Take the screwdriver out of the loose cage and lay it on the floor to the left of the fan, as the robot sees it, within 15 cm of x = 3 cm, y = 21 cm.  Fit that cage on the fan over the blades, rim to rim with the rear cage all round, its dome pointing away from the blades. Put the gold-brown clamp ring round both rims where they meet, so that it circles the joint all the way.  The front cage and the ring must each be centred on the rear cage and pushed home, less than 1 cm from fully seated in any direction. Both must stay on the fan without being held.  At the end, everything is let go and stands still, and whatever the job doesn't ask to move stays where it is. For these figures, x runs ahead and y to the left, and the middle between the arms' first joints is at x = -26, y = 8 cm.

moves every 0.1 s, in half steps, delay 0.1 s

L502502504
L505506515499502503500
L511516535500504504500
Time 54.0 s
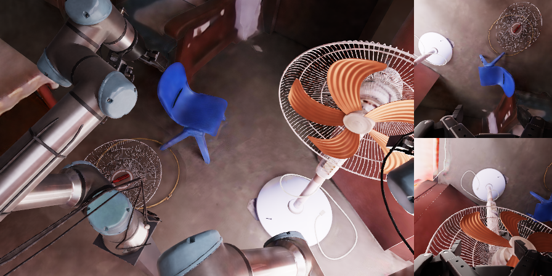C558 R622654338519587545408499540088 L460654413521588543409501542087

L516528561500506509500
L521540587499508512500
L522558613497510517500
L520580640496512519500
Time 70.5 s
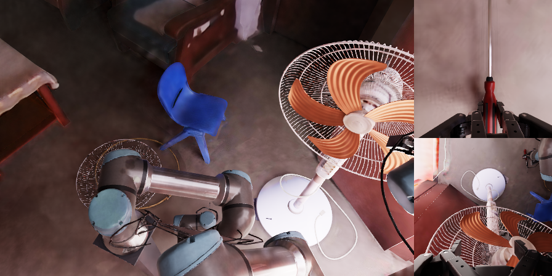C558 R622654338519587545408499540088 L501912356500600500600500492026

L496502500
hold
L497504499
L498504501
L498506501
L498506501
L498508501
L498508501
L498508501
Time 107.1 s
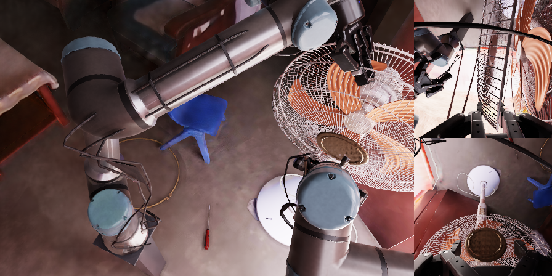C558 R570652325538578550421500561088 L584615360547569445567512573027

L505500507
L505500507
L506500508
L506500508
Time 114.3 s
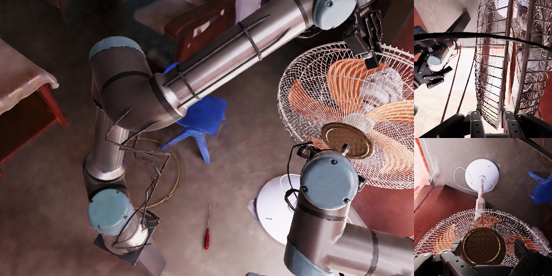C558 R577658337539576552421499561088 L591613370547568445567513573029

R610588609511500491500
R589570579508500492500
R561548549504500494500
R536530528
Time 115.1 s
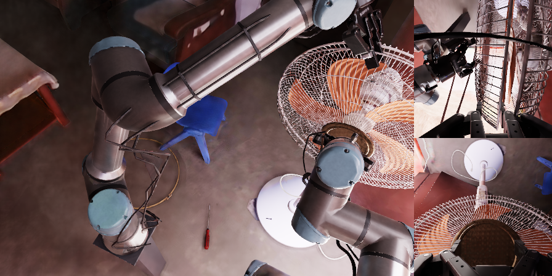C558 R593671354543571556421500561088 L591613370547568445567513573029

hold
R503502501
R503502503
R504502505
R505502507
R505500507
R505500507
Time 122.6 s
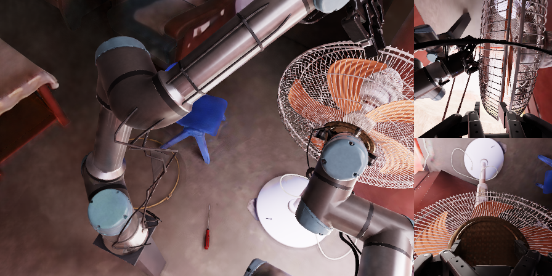C558 R596671358543571556421500561088 L589606372547568445567513573035

L495486504
L495488504
L495488504
L497490503
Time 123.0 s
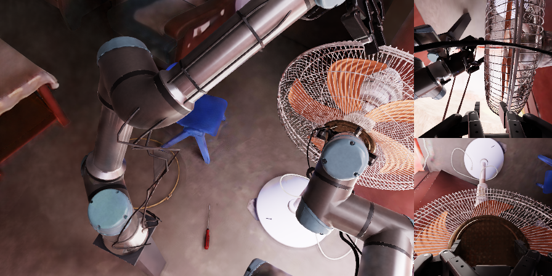C558 R596671358543571556421500561088 L589605372547568445567513573035

L497490503
L497492503
R502500504 L497492503
L496492502
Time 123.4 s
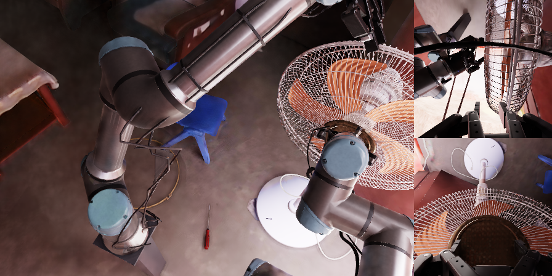C558 R596671358543571556421500561088 L588603373547568445567513573035

L496492502
L496492502
L497492503
L497492503
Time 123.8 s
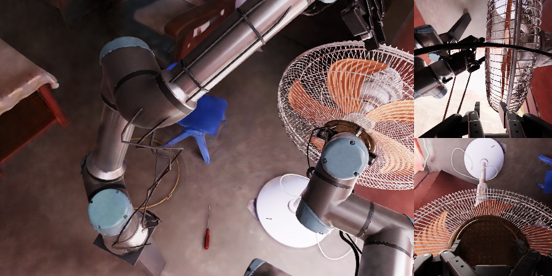C558 R596671358543571556421500561088 L588603373547568445567513573035

L497492503
L499492503
L498494501
L498496501
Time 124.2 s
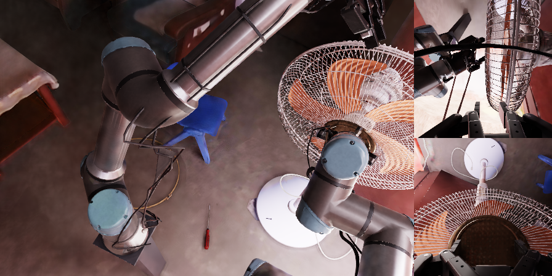C558 R596671358543571556421500561088 L588602373547568445567513573035

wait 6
R502498504
R503498503
R504498505
R504498505
R505498507
R505498507
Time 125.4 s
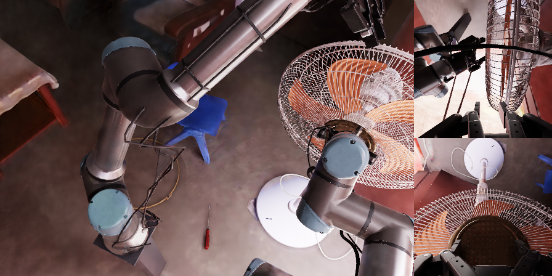C558 R596671358543571556421500561088 L587601373547568444567513573035

R504498505
R502498504
R502498504
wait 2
R495494498
R475480483499500503500
R447462460495500504500
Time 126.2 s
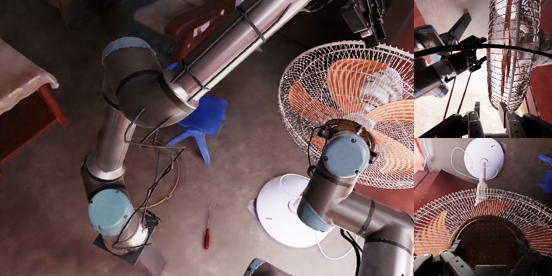C558 R596671359543571555421500561088 L587601373547568444567513573035

R416442430494500507500
R394426398492500508500
R381418369491500509500
R380416348491500509500
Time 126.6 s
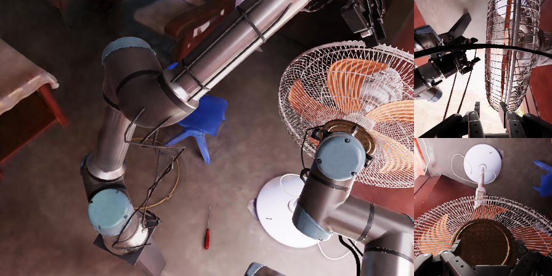C558 R588665352541574554421500561088 L587601373547568444567513573035

R390422336490500507500
R409432344492500506500
R434450372495500502500
R458466411
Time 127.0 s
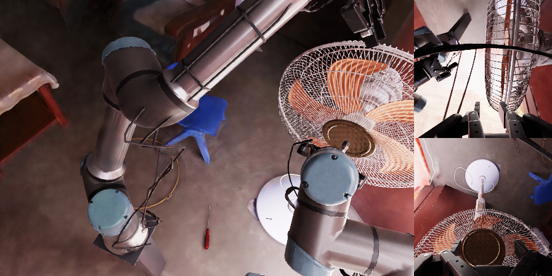C558 R574656334539577551421500561088 L587601373547568444567513573035

R477480447
R490490472
R494494487
R498496495
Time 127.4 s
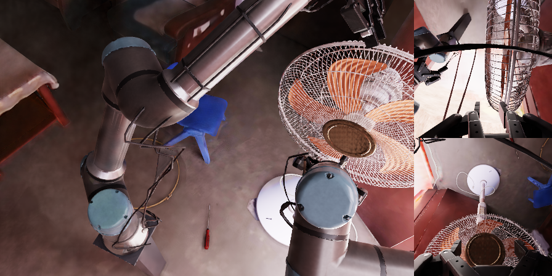C558 R570653325538578550421500561088 L587601373547568445567513573035

hold
hold
L490498502
L477496503
L466496506
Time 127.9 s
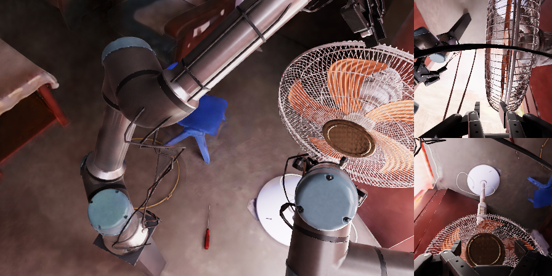C558 R570652325538578550421500561088 L587601373548568445567513573035

L458496508
L454494509
L452494510
L459496507
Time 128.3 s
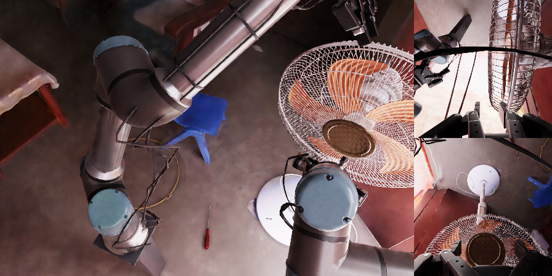C558 R570652325538578550421500561088 L583601374548568445567513573035

L459496507
L459496507
L456496509
L454494509
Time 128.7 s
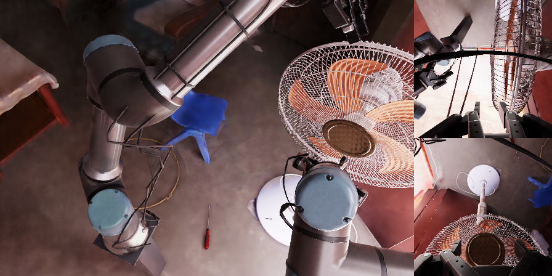C558 R570652325539578550421500561088 L578600375548568445567513573035

L454494509
L456496509
L459496507
L461496506
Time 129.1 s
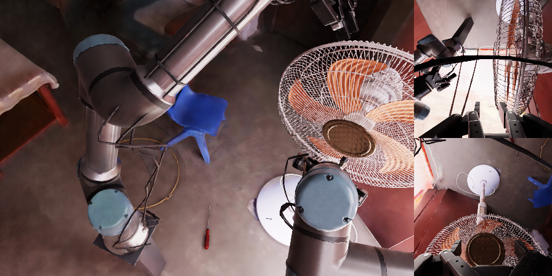C558 R570652325539578550421500561088 L572599376548568445567513573035

L466496506
L469496505
L472498506
L476498504
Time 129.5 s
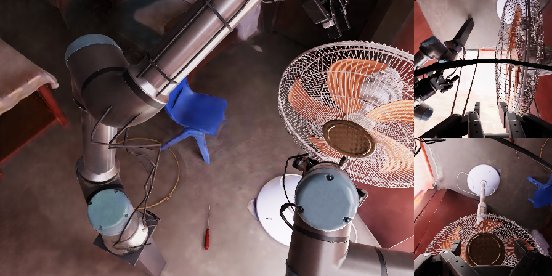C558 R570652325539578550421500561088 L568599377548568445567513573035

L477498503
L479498503
L482498504
L482498504
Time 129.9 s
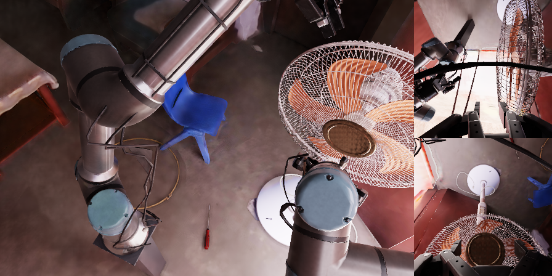C558 R570652325539578550421500561088 L566599378548568445567513573035

L484498503
L486500502
L487500501
L488500503
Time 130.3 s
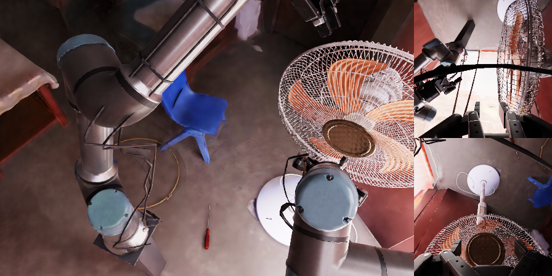C558 R570652325539578550421500561088 L564598378548568445567513573035

L490500502
L490500502
L490500502
L492500501
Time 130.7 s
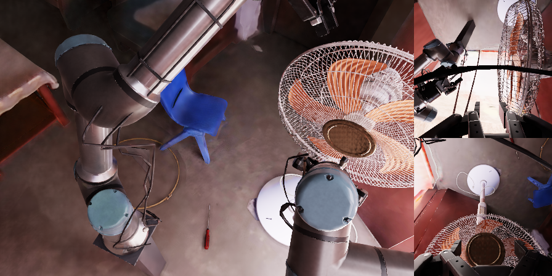C558 R570652325539578550421500561088 L562598378548568445567513573035

L492498501
L492498501
L492498501
L489498500
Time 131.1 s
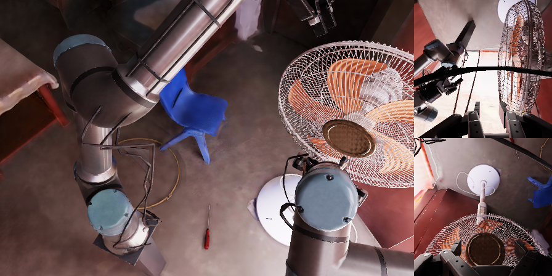C558 R570652325539578550421500561088 L562598379547568445567513573035

L489498500
L491498500
L494500501
L496500502
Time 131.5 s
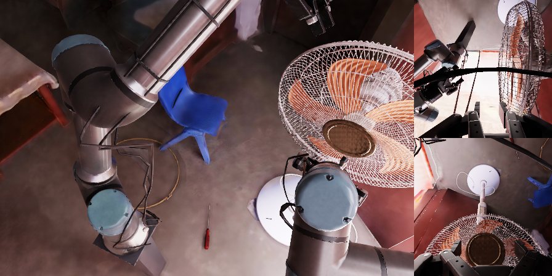C558 R570652325539578550421500561088 L560598379548568445567512573035

hold
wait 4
L503508507
L512528527501496502500
L525562561502490505500
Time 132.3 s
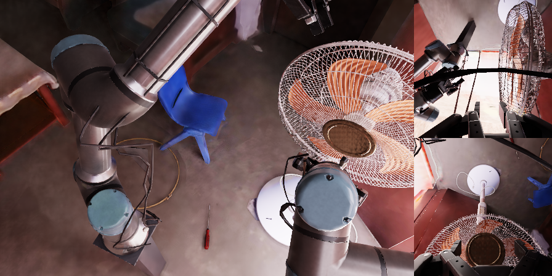C558 R570652325539578550421500561088 L560598379548568445567513573035

L540606605504486509500
L549654651508480514500
L552702696510474517500
L539670662508478514500
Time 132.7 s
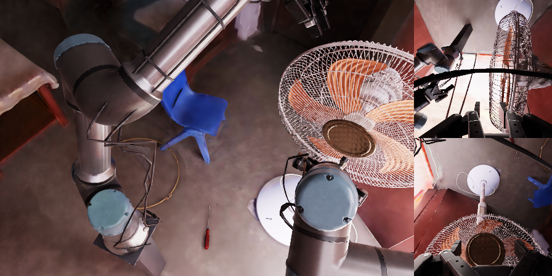C558 R570652325539578550421500561088 L564609390548571448563513577035

L530708690510474517500
L518658641507480512500
L508708680509476516500
L502662637506480513500
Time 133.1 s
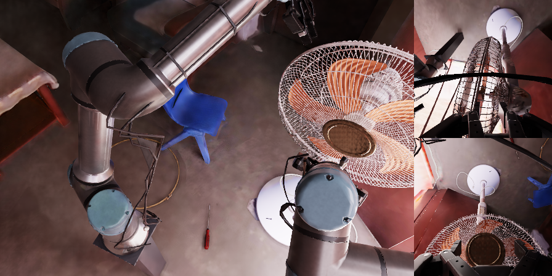C558 R570652325539578550421500561088 L568631411548576456554514583035

L484724682508474518500
L484676641506480515500
L459742684509472520500
L464690641506478515500
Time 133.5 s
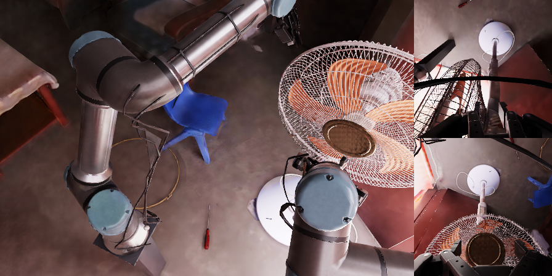C558 R570652325539578550421500561088 L568654430547580463545514588035

L432758681509470520500
L443704637507478516500
L402772670510470522500
L419712628505476517500
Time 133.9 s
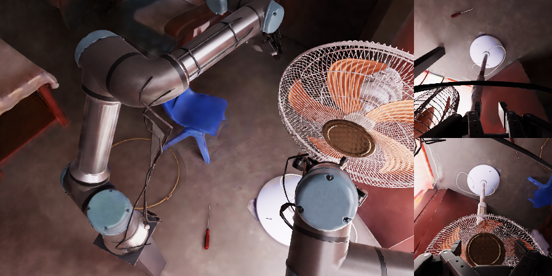C558 R570652325539578550421500561088 L562680450545584470534514593035

L373778653508468523500
L397716613505476517500
L345778630508468523500
L376716594505476517500
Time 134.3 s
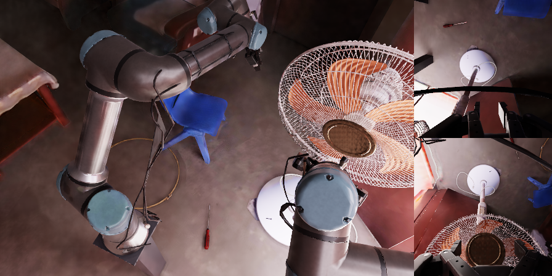C558 R570652325539578550421500561088 L550710467541589478522514597035

L323776605506468524500
L360712573505476517500
L306766575506468524500
L345704551504476518500
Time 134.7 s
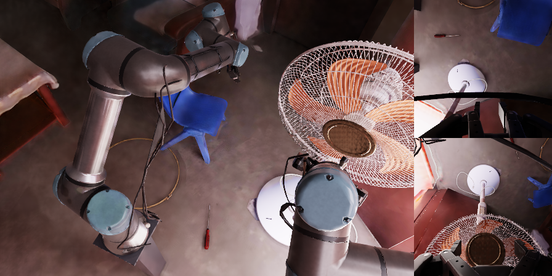C558 R570652325539578550421500561088 L532739479536592485510512599035

L294752543506468524500
L339692527504476518500
L288734515504470524500
L336678505504476518500
